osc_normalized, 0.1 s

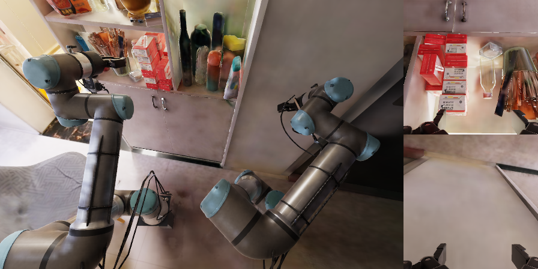R 377 -362 432, 50 1 -87, 1 100 2, 87. L 438 402 647, 89 -14 -44, 15 99 -1, 87. Camera -191 44 1056, 56 1 -83, 2 -100 1

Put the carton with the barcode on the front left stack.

done
